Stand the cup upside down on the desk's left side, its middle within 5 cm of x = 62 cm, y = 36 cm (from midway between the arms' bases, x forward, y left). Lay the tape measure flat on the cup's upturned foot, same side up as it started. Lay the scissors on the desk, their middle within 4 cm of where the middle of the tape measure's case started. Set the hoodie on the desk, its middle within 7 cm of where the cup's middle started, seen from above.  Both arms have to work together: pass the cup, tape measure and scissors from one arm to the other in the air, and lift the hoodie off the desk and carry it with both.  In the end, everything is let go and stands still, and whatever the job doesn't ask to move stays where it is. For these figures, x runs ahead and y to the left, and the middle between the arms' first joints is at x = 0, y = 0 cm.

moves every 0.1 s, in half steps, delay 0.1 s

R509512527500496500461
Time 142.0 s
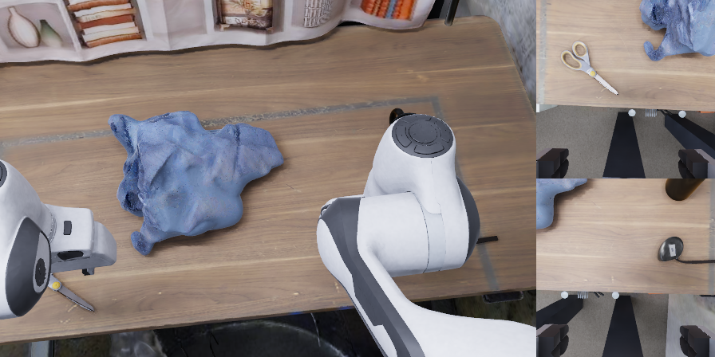C562 R542710338501600500599499513079e556624224 L417712322500600496599500514078e431623210

R517522553500490500461
R521526559500488500478
R529534574496486499500
R533540585496484499508
R535538585496484498500
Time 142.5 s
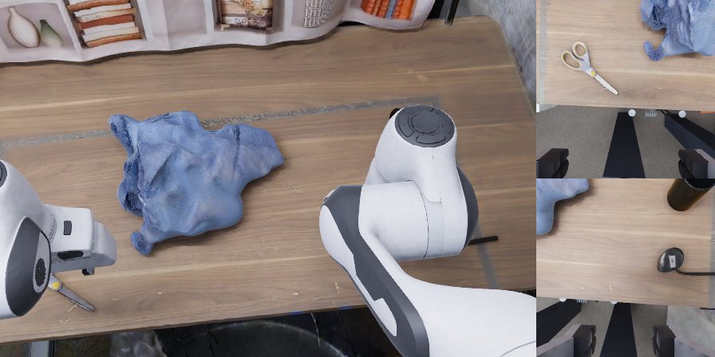C562 R543713345500600502599500517040e555621232 L417712322500600496599500514078e431623210

R537542589496484498500
R539544592496484498500
R537540587496484498500
R539542590496482498500
R539544592496482498500
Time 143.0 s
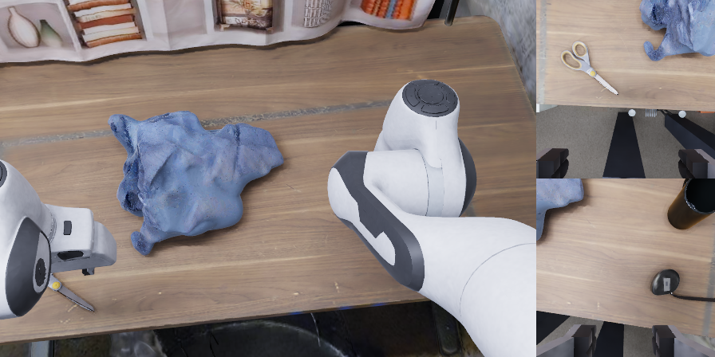C562 R548719360499600501597500525039e554617251 L417712322500600496599500514078e431623210

R537542587496482498500
R537544589498482498500
R537544591498482498500
R533542585498484500500
R533544589498484500500
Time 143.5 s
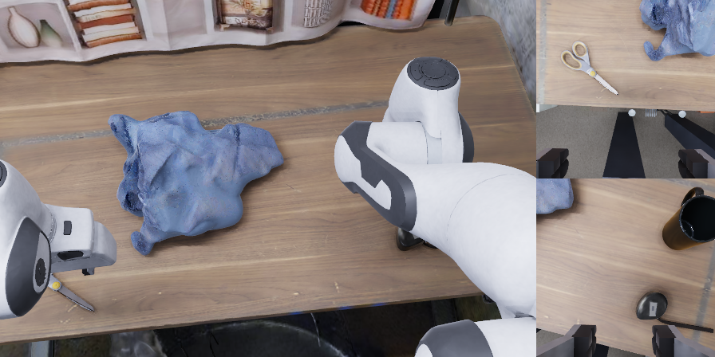C562 R553725374501600501594499535039e553618269 L417712322500600496599500514078e431623210

R533548591498484502500
R531546587498484502500
R533548589498484502500
R535550591498484502500
R531548587498484502500
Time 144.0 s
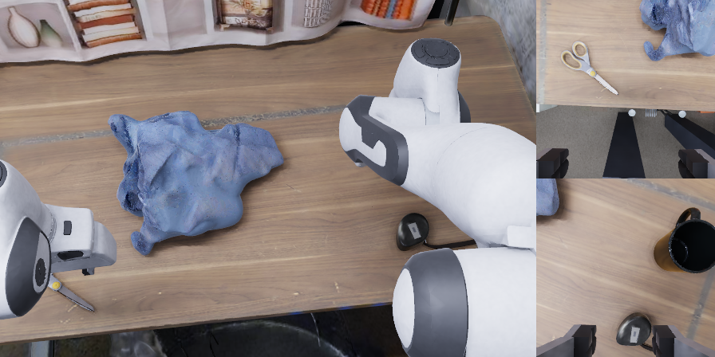C562 R558732388501600500590499544039e552622285 L417712322500600496599500514078e431623210

R533552589498484502500
R531552587500484502500
R528550582500486502500
R522540563500488502500
R517538553500490502500
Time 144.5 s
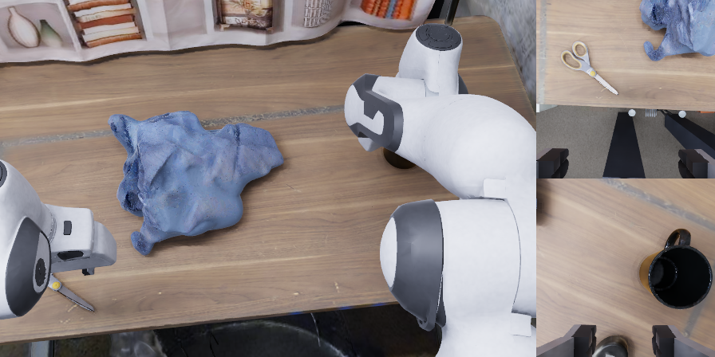C562 R563739402501600500586499551039e552628299 L417712322500600496599500514078e431623210

R513536542500490502500
R511534538500492502500
R510532534500492502500
R508528529499494504500
R507524527499494504500
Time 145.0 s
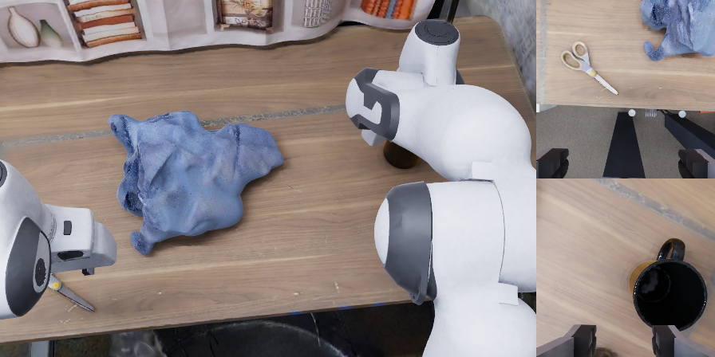C562 R565744408502600500584499555039e552633306 L417712322500600496599500514078e431623210

R507522525499494504500
R505522523499494504500
R505522521499494504500
R504520517499494504500
R504516513
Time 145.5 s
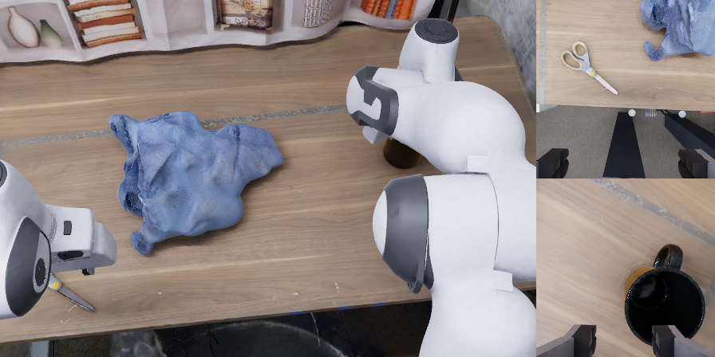C562 R566747411501600500582499557039e552636309 L417712322500600496599500514078e431623210

R503512510
R501508508
R501508506
R501508506
R501508504
R501508504
R501508504
R501508504
R501508504
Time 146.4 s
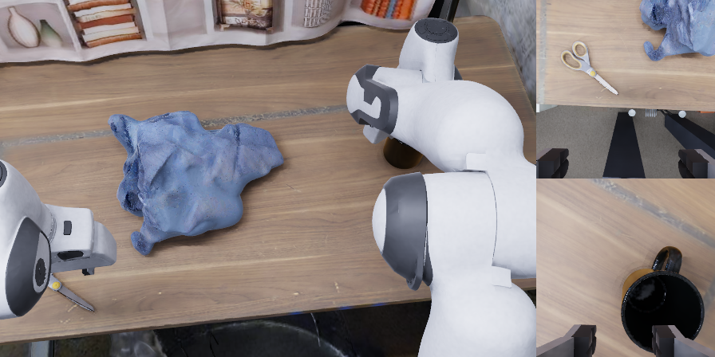C562 R566748412501600500582499558039e553637310 L417712322500600496599500514078e431623210

R501508504
R502506502
hold
hold
hold
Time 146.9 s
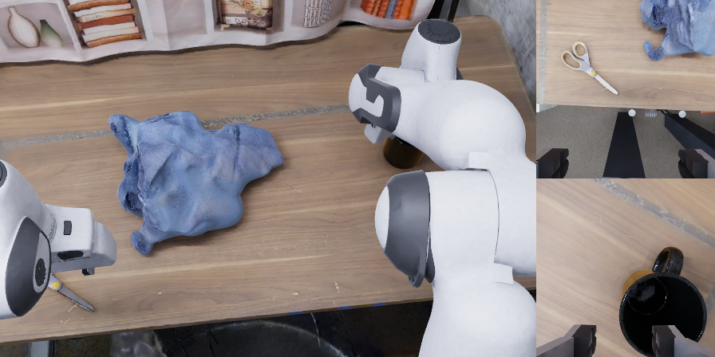C562 R567749412500600500581500558039e553637311 L417712322500600496599500514078e431623210

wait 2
R496506499
R494516497
R494528497
R494538497
R496546498
R498546498
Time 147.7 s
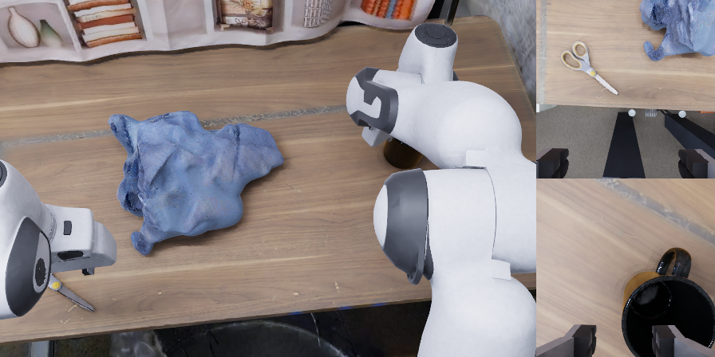C562 R566752413499600499581501559039e553639313 L417712322500600496599500514078e431623210

R498538498
R500532498
R500526498
R500522498
R500518498
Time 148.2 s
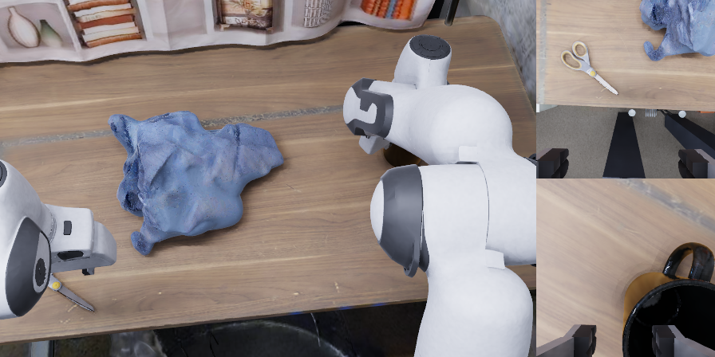C562 R565759412500600499581501558039e553641316 L417712322500600496599500514078e431623210

R500518498
R500518500
R500520500
R500514500
R500510500
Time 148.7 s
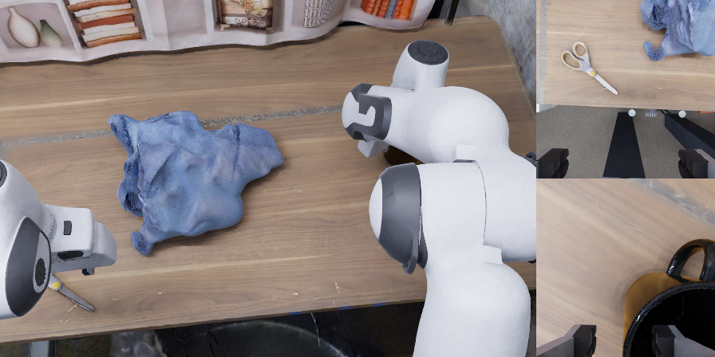C562 R565762412500600499581501558039e553643317 L417712322500600496599500514078e431623210

R500504500502502500461
R502502500502502500461
R502500500502500498478
R500500500502500498494
R498502498500500498494
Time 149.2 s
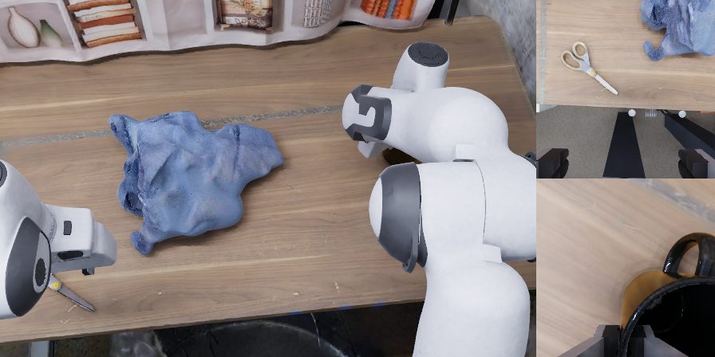C562 R565763412500600499582501558006e553643317 L417712322500600496599500514078e431623210

R500502498500500498494
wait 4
R498478498 L512494518502506488465
R498454498 L524488535505512476465
R495424495501498510494 L530486546506518467481
R489396493501496520495 L532488552507520465500
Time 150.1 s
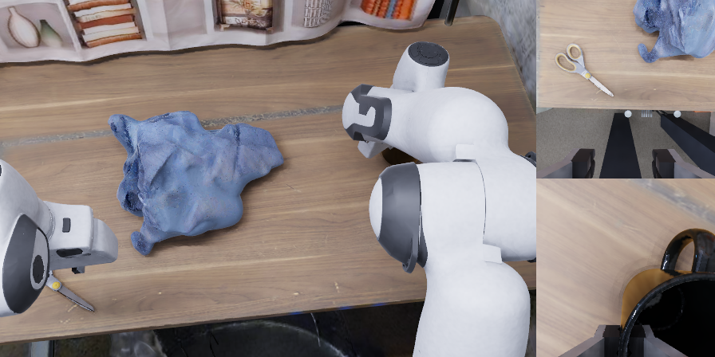C562 R565762413499600500581501558006e554643317 L419710323506600498599495512038e430623211

R488384486501496526495 L526492552504518468506
R483376478500494532495 L526494552504518470500
R478376469500494534495 L528494552504518470500
R470386464500492534495 L526494552504518470500
R461392457502492534495 L526494552504518470500
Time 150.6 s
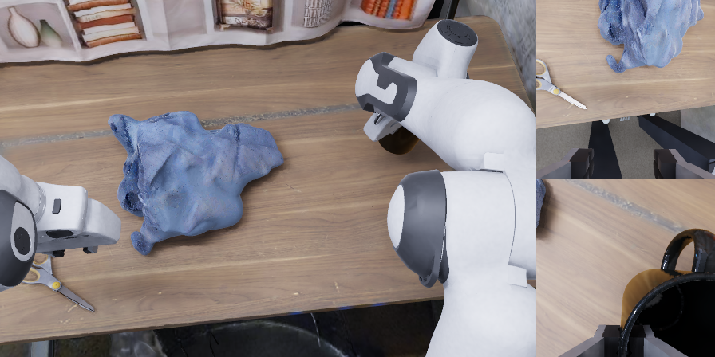C562 R563746412483599501579513560006e557636310 L424707330524597501597475501042e425621216

R452398448501492536495 L526494552504518470500
R449406441500492534495 L526494548504518472500
R444410434500492534495 L526492548502518470500
R440414430501492536495 L528492546502518470500
R441418428502492534495 L527490544502518470500
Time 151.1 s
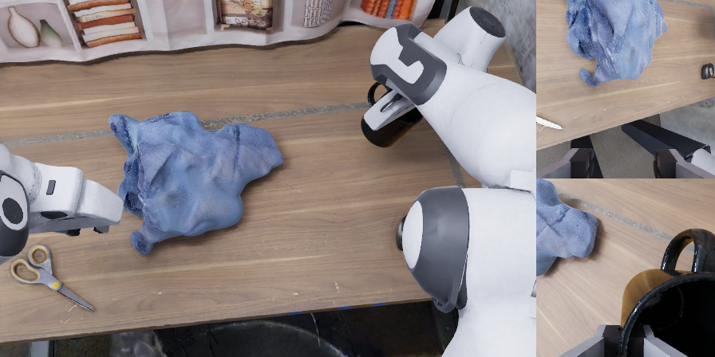C562 R554732407462592501572529563006e558630301 L429705338541591503591460492042e421619224

R437422423502492534495 L526490546502520470500
R434426421501492536495 L528490546502520470500
R435430423502492534495 L526490546502520470500
R434434421502492534495 L526492546502520470500
R432436419501492536495 L528492546502520470500
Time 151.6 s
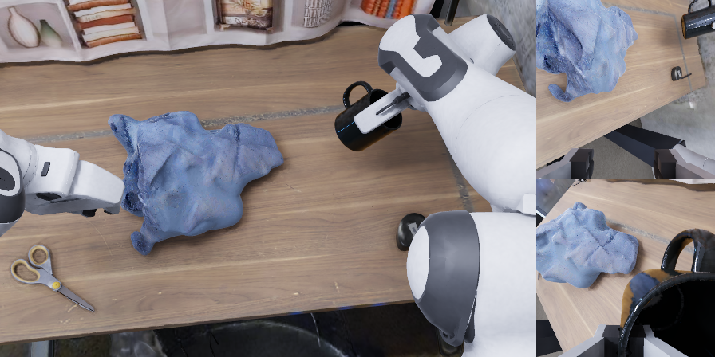C562 R542722398443582500562543566006e557625293 L434703345556583501581445482042e420618233

R434438419502492534495 L526492546502520470500
R432440419504492535495 L526492548504520470500
R430442416503492537495 L528492548504520470500
R432444419504492535495 L526492548504520470500
R430446416503494537495 L526492548504520470500
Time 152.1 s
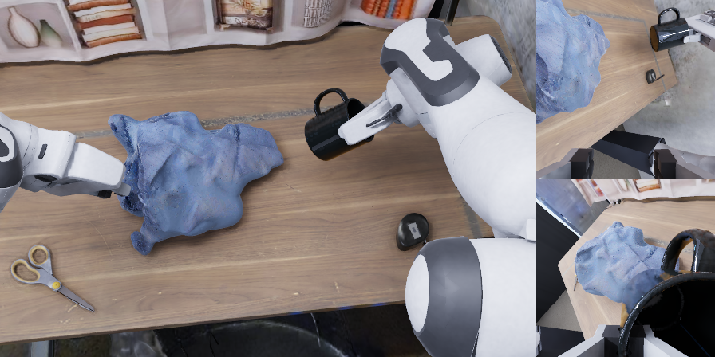C562 R529714388426568498548555569006e555622285 L439700352570571498568432473042e420617243

R428446416503494537495 L526492548504520470500
R430448418503494537495 L526494548504520470500
R430450418503492537495 L528494548506520470500
R426452418503492537495 L528494548506520470500
R428454420504494535495 L526494548506518472500
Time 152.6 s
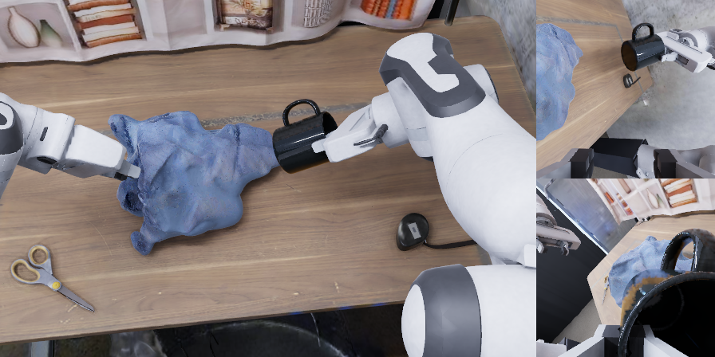C562 R516709377413550495532563571006e553620278 L444697358581558493552422465042e422618255

R426454418503494537495 L528494548506520470500
R424454418503494537495 L528494548506520470500
R428456420505492537495 L526496546506518470500
R426456418505492537495 L526498546506518470500
R428456420505494537495 L527498544506518470500
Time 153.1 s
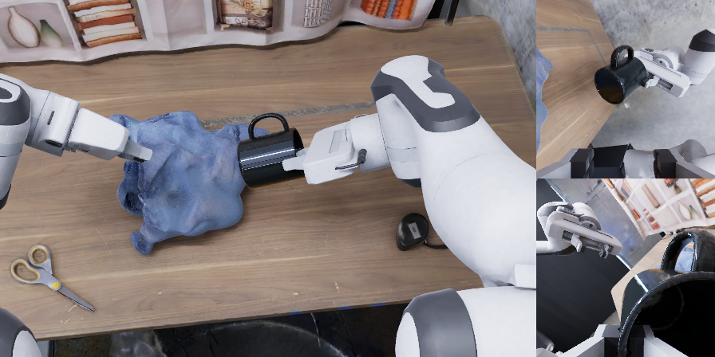C562 R502705367405531492516568572006e551618274 L451695365589543486534416458042e424621266

R431458423503494537495 L525498542506518472500
R451462439503496527495 L516500534505514478500
R459466444503496525495 L513502528505512480500
R466466451503496523495 L511502522504512482500
R468464454503496523495 L512500518504510482500
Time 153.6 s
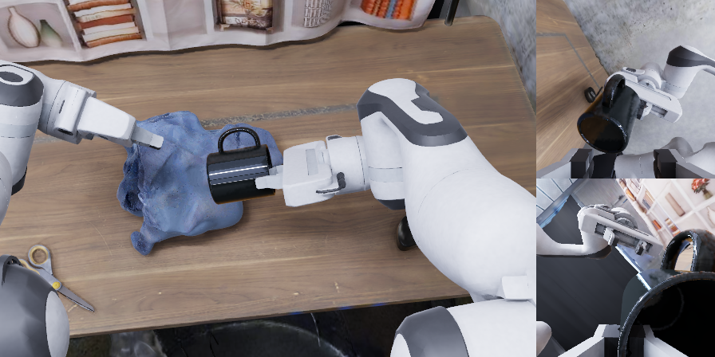C562 R492703358402515490503569573006e549618271 L456694370593532481520414454042e427624276

R471466456503496521495 L510500515504510484500
R475468460504498519495 L510502513504508486500
R478468465504498517495 L508502513504508486500
R480468465504498515495 L507502511502508488500
R482468465502498514495 L505502511502506488500
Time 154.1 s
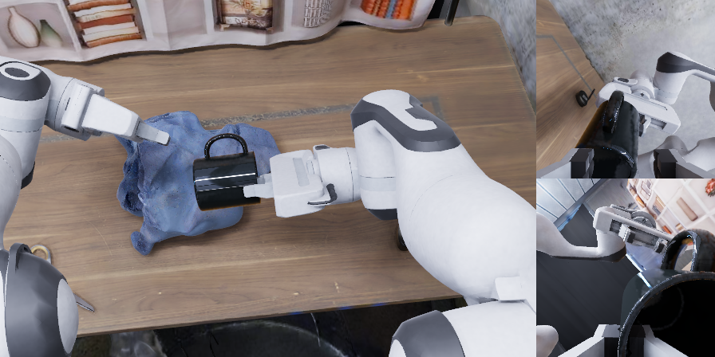C562 R487702354401507489496568573006e549618271 L458693371594527478513413452042e427626279

R482468465502498514495 L505502511502506488500
R484468468502498514495 L505502511504506488500
R487470472502498512495 L501504508503506490500
R493472475503498508495 L499504508501504492500
R495472479503498508495 L497502508501504492500
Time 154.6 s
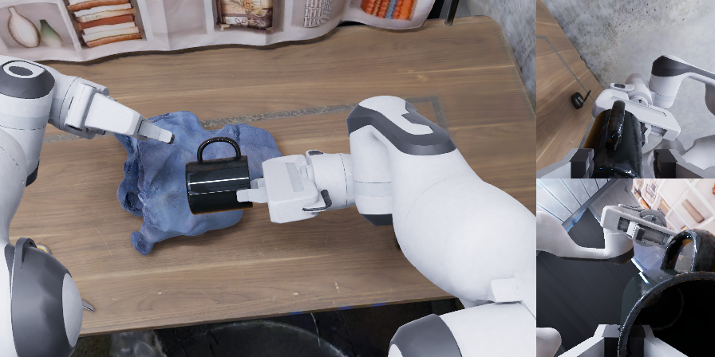C562 R484701352401503488494568573006e549618271 L459693372594524476510413451042e428627281

R497472479503498508495 L497502508501504494500
R497472479503498508495 L497502506501504494500
R497472479503498508495 L497502506501504494500
R497472479503498508495 L497502506501504494500
R497472479501498508495 L497502506501504494500
R498476484 L497504506501504494500
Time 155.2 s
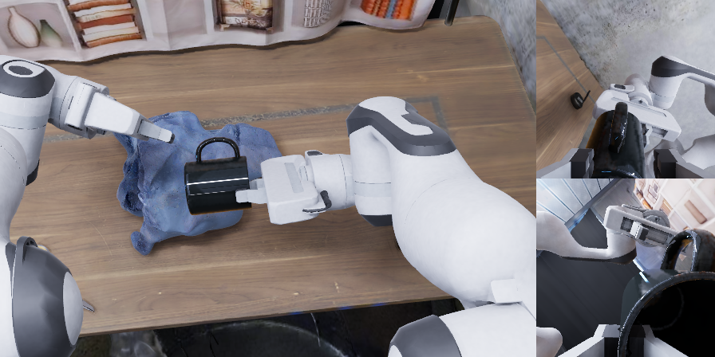C562 R484700351401502488492567574006e548618270 L459693372594523476509413451042e428627281

R500482488 L497504506501504494500
R501488492 L497504506501504494500
R501490494 L497504506501504494500
R501492494 L497502506501504494500
R501492494 L497504506
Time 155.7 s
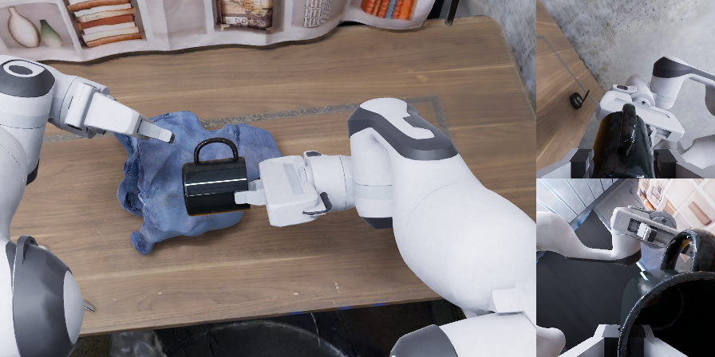C562 R484699350401501487491566574006e548618269 L459693372594523475508413451042e428627282

R501492494 L499504504
R501490496
R501490496
R502492496
R502492496
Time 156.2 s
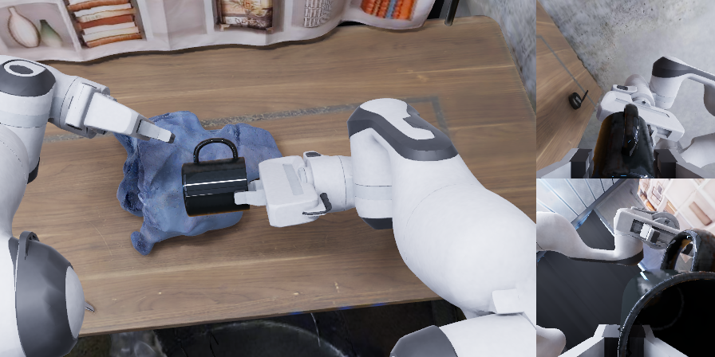C562 R484699349401500487491566574006e548618268 L459694373594522475507413451042e428628283

R502494496
R502494498
R502494498
R502494498 L506496497504500501500
R502494498 L513492492508498501500
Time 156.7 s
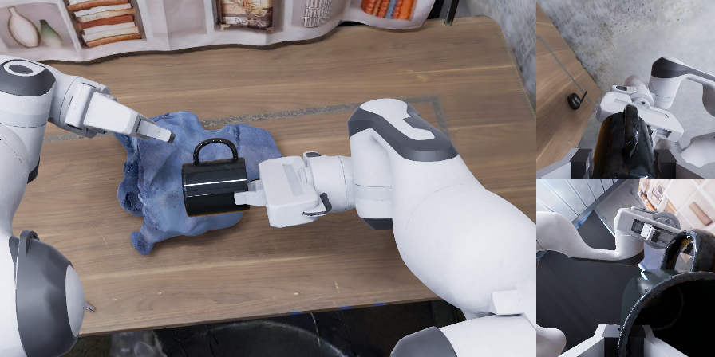C562 R484699349401500487491566574006e548618268 L459694373594521474506413451042e428628283

R502494498 L526492487512498502500
R502494498 L535494482516498504500
R502496498 L545500480520496505500
L549504476519494507500
L543506475515494506500
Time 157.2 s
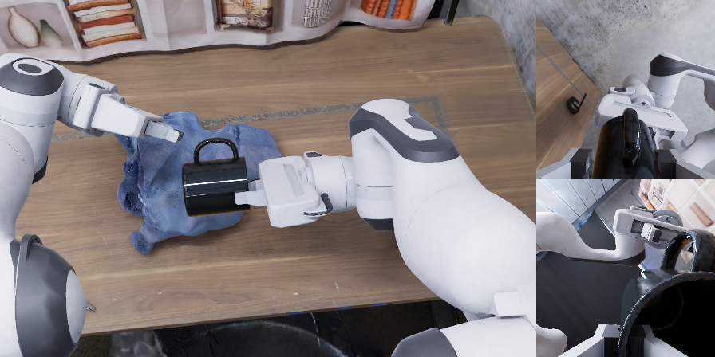C562 R484698349401499487490566574006e548617268 L463693373594522474504417444042e428627282

L537506477511492505500
L529506478508492503500
L527506479506492503500
L523506481503492504500
L523506481503494504500
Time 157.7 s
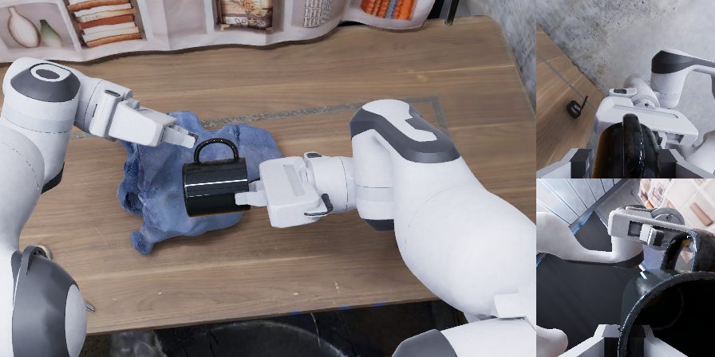C562 R484698349401499487490567574006e548617268 L469694371594524475505420440042e429626280

L525506481501494504500
L525506481501494504500
L520506482501492504500
L514504484503492504500
L510502485503492504500
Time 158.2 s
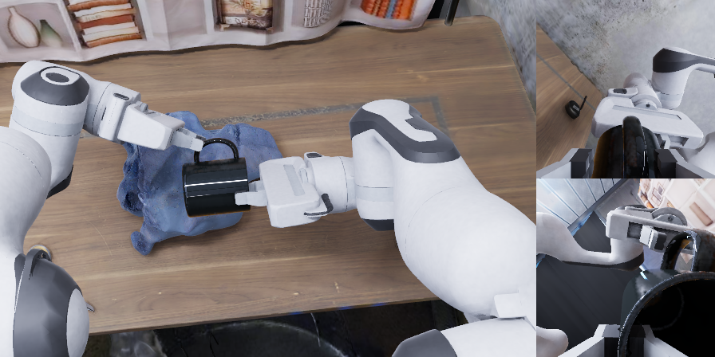C562 R484698349401499487490567574006e548617268 L472695370594524475504420440042e430626279

L508500485503494504500
L508500487501494504500
L508502487501494504460
L508502487501494504460
L506502487501494504474
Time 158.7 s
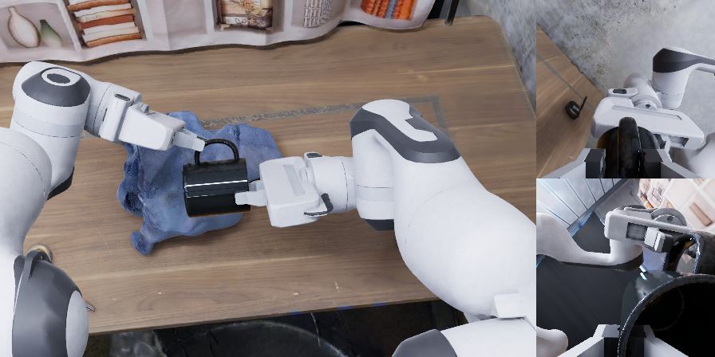C562 R484698349401499488490567574006e548617268 L473695370594524475505420440021e430625279

L504504488501494504483
L504504488501494504483
L504502488501494504483
L504502488501494504490
L504502488501494504490
L504502488501494504490
L504502488501494504490
L504504488501494504490
L505504489501496504490
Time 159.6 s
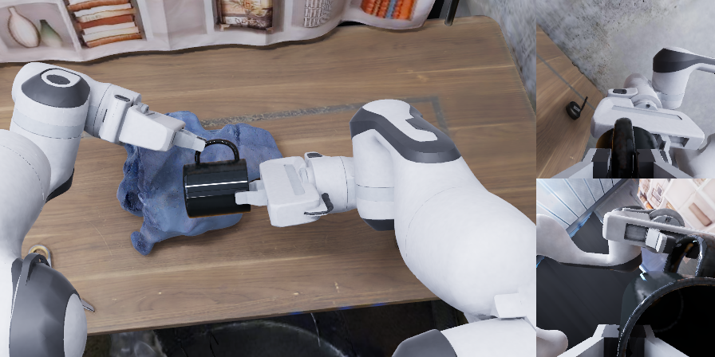C562 R484698349401499488491567573006e548617268 L472695370594525477506421440017e430625278

L505504491
L507504491
L507504493
L507504493
L507504493
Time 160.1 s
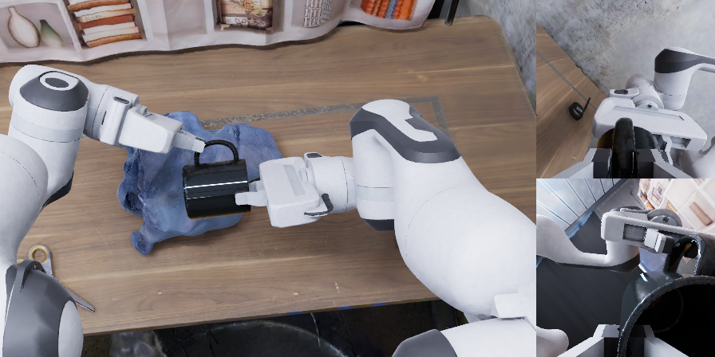C562 R484698349401499487490567573006e548617268 L472695369594526479508421439017e429624276

L507504493
L507504493
L507504493
L507504493
L507504493
L507504493
R500498502502500500533 L507504493
R500498502500500500533 L507504493
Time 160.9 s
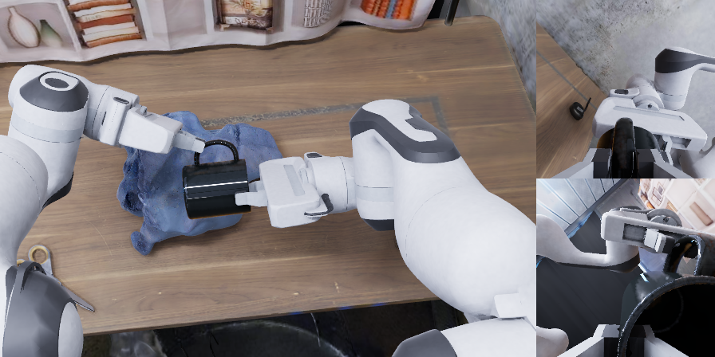C562 R484698349401499487490567574009e548617268 L472695369594526479508421439017e430624276

R500500502500500498528 L507504495
R500508500498502498506 L500496500
R502514498 L493488507
R502514498 L491488507
R502514498 L491490509
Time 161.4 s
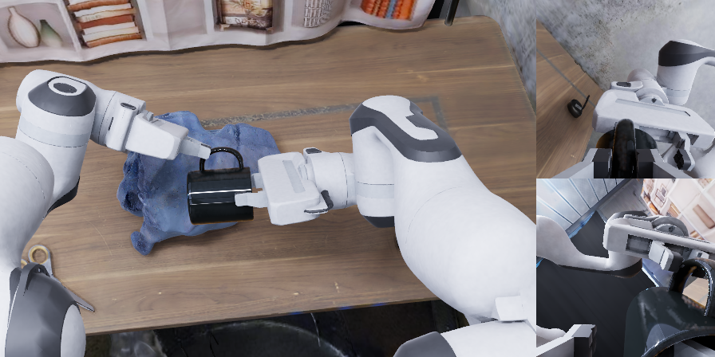C562 R484696349401499487489565575039e548617267 L474697367594526478508421440017e430624275

R502514498 L491490509
R502514498 L491490509
R530520504498500498500 L464484512
R559526510500496498500 L440480514
R567526511 L433478516
R576532518506488499539 L419472522499502510490
R576536522514480500539 L410466527497506522490
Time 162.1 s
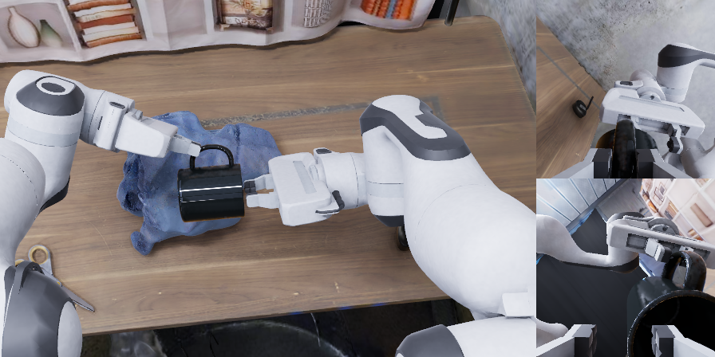C562 R489698350401501486490565576046e550618269 L469696369594527480510421439017e429624275

R571540525516472500525 L405462532496508528490
R571546529518470502500 L402460540494506531490
R570552533520468503500 L402464544491506535490
R568552533520468503500 L403470546489506535490
R570554533518468502500 L403480550487506537490
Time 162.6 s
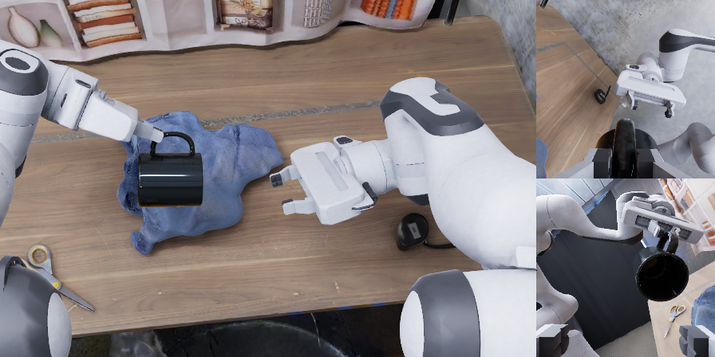C562 R501703352404506472480556581078e553620279 L453693374588544480523426437017e427624276

R570556533518466502500 L402488554487506537490
R568554533518468502500 L402496554487506537490
R570556535520466503500 L402502556487506539490
R570558533520466503500 L400508556485504538490
R570556533518468502500 L402510556485504538490
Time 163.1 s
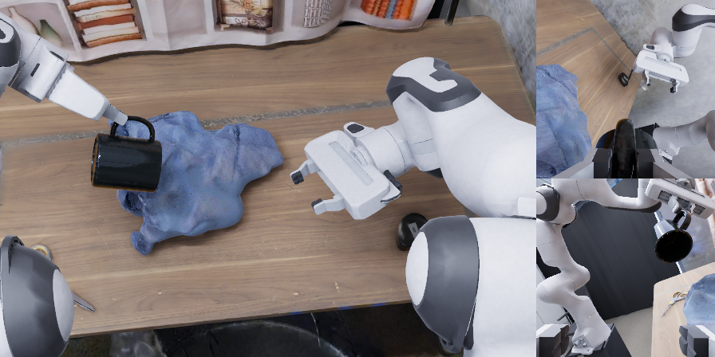C562 R512711356411512456465545582078e557625293 L438692381575562479538432437017e426627281

R570558533518468504500 L402518554485504538490
R572558533518466502500 L400524554487504541490
R571558531518468502500 L405528552487502539490
R571558531518468502500 L407536551487502539490
R571560531520466503500 L409544549487502541490
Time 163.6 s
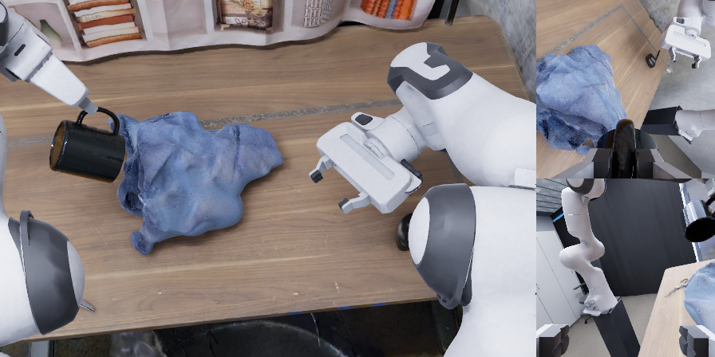C562 R523720361421520442450534580078e560632303 L422697389559577476551441438017e425633290

R569558531518468502500 L411546547487500541490
R571560531518468502500 L416556546489500541490
R571560531518466502500 L418562546490498543490
R571560531518468502500 L422566544493498541490
R571560531518468502500 L426570541493498541490
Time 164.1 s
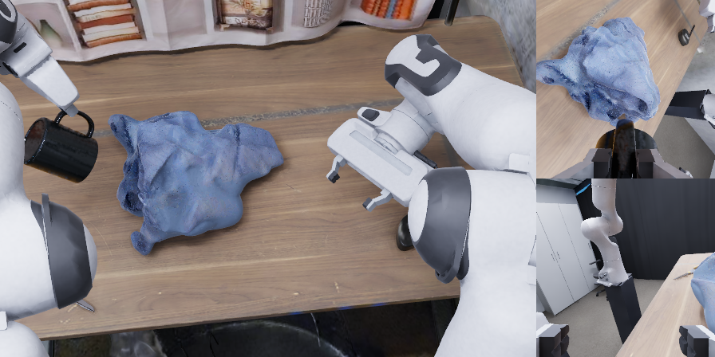C562 R534729365433529432436523573078e562638311 L410708395540587472562451438017e425640299

R571562531518468502500 L430576539492498543490
R569560529516468502500 L435574536494498544490
R569562529518468500500 L441580533494498546490
R569564531518468500500 L448582530494498546490
R567564531518470500500 L452582526494498544490
